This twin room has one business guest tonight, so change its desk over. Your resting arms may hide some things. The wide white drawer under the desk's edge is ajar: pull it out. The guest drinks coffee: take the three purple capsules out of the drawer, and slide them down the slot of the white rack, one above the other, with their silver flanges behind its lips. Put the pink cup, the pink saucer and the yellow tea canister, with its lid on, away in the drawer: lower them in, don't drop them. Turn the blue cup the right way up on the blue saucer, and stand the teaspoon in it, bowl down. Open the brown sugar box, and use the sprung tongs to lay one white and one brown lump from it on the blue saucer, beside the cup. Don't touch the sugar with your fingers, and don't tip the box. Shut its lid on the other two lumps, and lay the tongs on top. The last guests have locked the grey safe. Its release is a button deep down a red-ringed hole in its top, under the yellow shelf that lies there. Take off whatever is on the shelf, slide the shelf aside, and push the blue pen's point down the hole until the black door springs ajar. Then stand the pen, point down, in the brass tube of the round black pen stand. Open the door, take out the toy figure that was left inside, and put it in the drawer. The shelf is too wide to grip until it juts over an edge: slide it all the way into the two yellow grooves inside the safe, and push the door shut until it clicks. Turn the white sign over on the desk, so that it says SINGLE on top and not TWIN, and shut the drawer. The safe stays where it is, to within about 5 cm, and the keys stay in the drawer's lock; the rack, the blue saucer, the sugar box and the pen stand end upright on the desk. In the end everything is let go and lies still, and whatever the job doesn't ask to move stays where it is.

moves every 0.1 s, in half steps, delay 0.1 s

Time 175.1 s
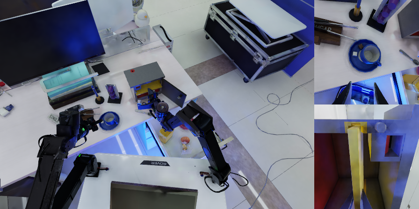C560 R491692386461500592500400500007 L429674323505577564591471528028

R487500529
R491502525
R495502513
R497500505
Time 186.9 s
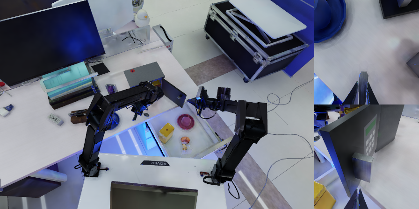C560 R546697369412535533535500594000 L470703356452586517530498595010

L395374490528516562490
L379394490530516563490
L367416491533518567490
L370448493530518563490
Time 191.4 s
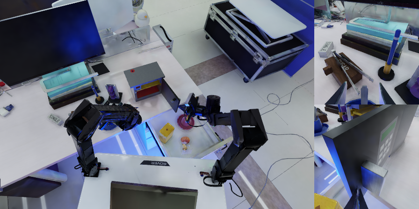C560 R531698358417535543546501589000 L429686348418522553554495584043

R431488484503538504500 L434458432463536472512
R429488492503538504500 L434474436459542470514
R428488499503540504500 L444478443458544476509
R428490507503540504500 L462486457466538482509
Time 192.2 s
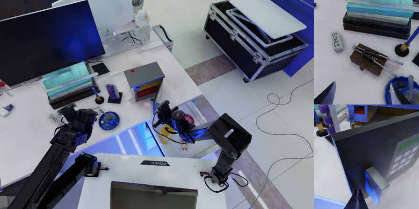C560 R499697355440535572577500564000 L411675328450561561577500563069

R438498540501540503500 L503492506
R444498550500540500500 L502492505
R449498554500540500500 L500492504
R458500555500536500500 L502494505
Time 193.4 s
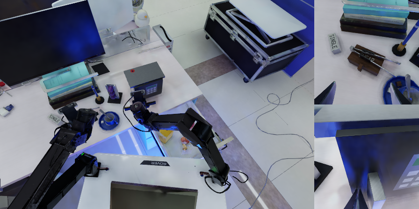C560 R475697375477535591597499525000 L411675329451561563579500562069

R502494510503504504500
R503494511
R502494510
R502494510
R503494511
R503494511
R502494510
R509484482
R517474455
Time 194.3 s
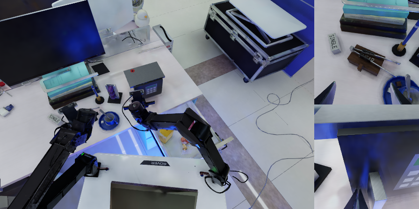C560 R475698375479536591597499523000 L411675329451561563579500562069

R541476422492506503500
R557484401482508500500
R580506395472512497500
R591520392466512496500
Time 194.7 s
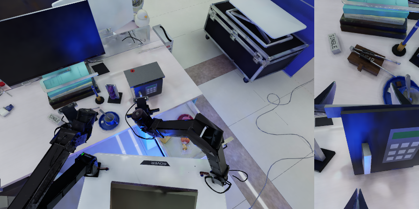C560 R482696359479544587597500524000 L411675329451561563579500562069

R596522395464512495500
R597524397464510495500
R603528403464510495500
R610528407463508494500
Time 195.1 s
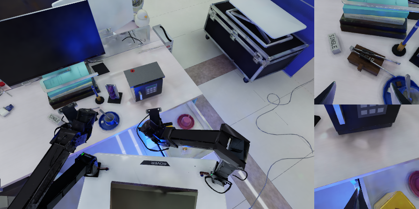C560 R500700338484565575598502519000 L411675329451561563579500562069

R616526416463508494500
R621528424463508492500
R627528434463508492500
R634528439463508492500
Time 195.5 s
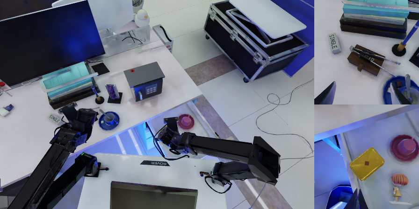C560 R522705322489582556599504514000 L411675329451561563579500562069

R635528449463506489500
R639530455461502488500
R641528464461500488500
R643528469461498488500
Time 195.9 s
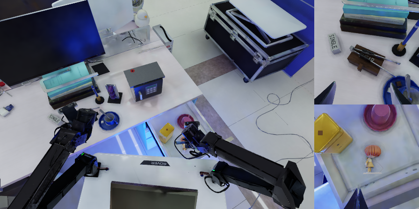C560 R548709313494594534600504506000 L411675329451561563579500562069

R641526472461494488500
R638526473462492491500
R617524458470490493500
R598522443478488495500
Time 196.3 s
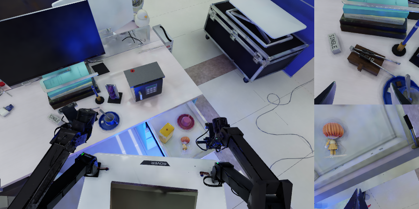C560 R575714309499599511600501500000 L411675329451561563579500562069

R559540443486488497500
R531554453493488496500
R514558478499492497500
R508556497
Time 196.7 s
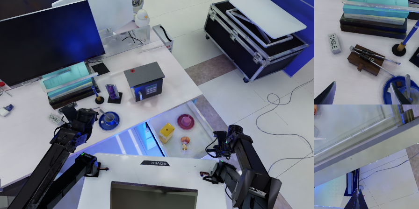C560 R585722299499600503600500504000 L411675329451561563579500562069

R506534505
R504512505
R502502501
R502502496
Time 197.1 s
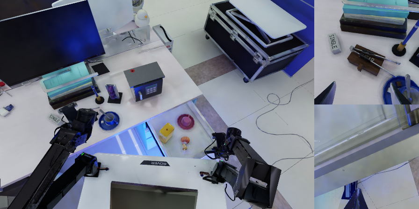C560 R586727300500600505600500505000 L411675329451561563579500562069

R503502495
R503502495
R502502496
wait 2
R493500512
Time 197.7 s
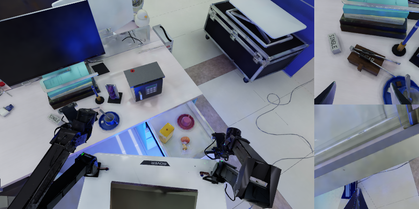C560 R586728300500600504600500505000 L411675329451561563579500562069

R486500527
R478498547504502500500
R473498556507504499500
R463498575517504502500
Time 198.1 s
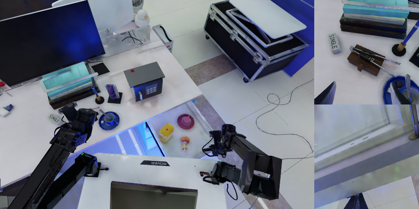C560 R584728304502600502600498507000 L411675329451561563579500562069

R451498601530504507500
R445496613537504508500
R442494614537504508500
R444492611535504507500
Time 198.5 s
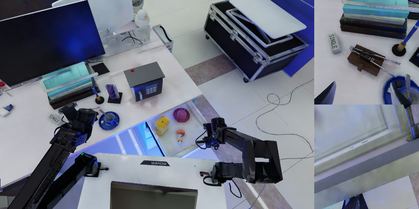C560 R576729318502599514600497507000 L411675329451561563579500562069

R449492606533504506500
R450492605533502506500
R450492605533502506500
R447490605534502504500
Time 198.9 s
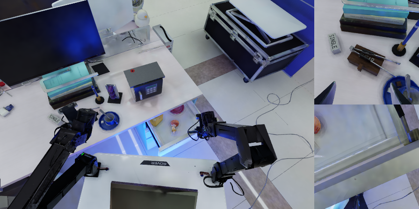C560 R567729335500595530600498506000 L411675329451561563579500562069

R446488607534502504500
R446488607535502507500
R446486607535502507500
R447484605535502507500
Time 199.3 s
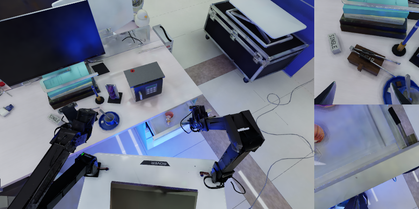C560 R558730352499589545600498506000 L411675329451561563579500562069

R449482602534502504500
R454482587527502505500
R462484573522500505500
R474486554516500504500
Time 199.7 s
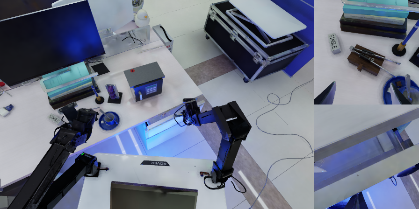C560 R550729367498582558600499506000 L411675329451561563579500562069

R480488542512502502500
R484490535509502500500
R485490533508502502500
R484488535510502503500
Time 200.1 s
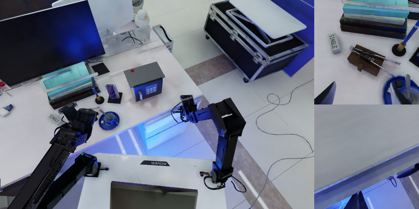C560 R547729373498579561600498506000 L411675329451561563579500562069

R481486535510502503500
R486486527508502502500
R491486518507500504500
R495488513505500503500
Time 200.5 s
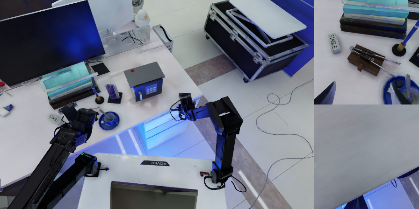C560 R545729377498578562600499505000 L411675329451561563579500562069

R494490511505500503500
R494490511
R494490511505500503500
R494490511
R495490509
R495490509
R496492507
R496492507
R496492507
R496492507
R496492507
R497486501504500502514
R499478493504500502510
R498466483504500502525
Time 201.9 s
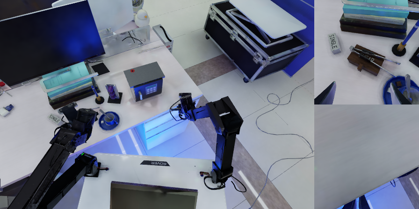C560 R545728376498578563600498504007 L411675329451561563579500562069

R492460476502498501518
R493460469500498500529
R494464465497498501521
R498472461496498500526
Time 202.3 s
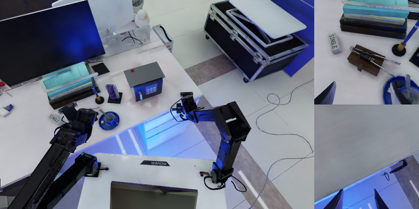C560 R545720373498575566600499504042 L411675329451561563579500562069

R502480458494500499517
R512500456488502493516
R515512458486502493508
R518520466486502493500
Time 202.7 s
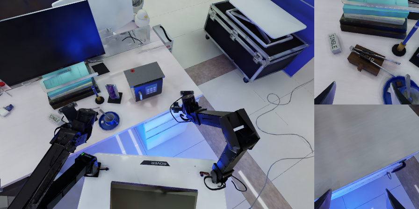C560 R542712371494572569600503506068 L411675329451561563579500562069

R517524473487502491500
R516526474487502491500
R516524474487502491500
R516524474487502491500
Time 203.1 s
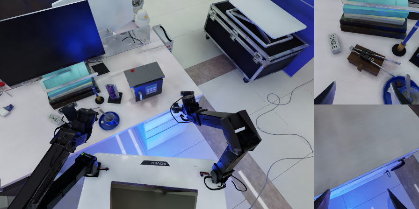C560 R543711370494573568600503506070 L411675329451561563579500562069

R515524476489502492500
R512518481491500495500
R506510489495500497500
R503506495
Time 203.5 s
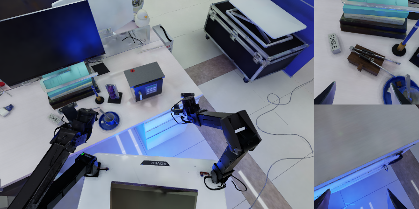C560 R544714367497576565600500505070 L411675329451561563579500562069

R502504496
hold
hold
hold
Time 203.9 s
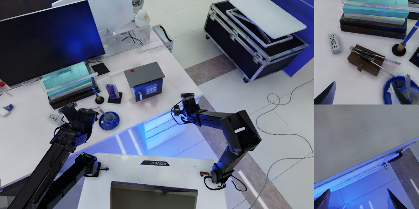C560 R544714367497576565600500505070 L411675329451561563579500562069

hold
hold
hold
hold
